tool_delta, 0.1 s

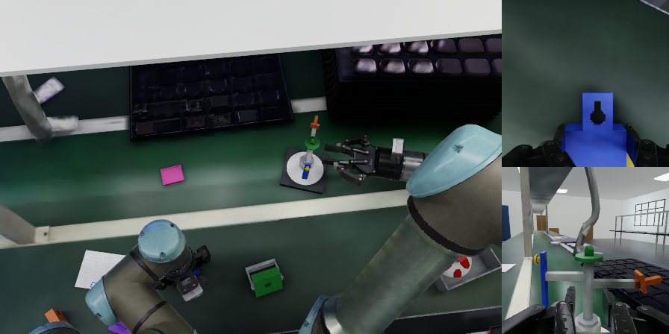R 191 908 470, -97 10 22, 23 1 97, 32. L -155 1011 198, 0 100 0, -85 1 -53, 63. Camera 1024, 0 90 43, 100 0 0

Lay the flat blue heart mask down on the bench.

R500500500 L500500489500500500491
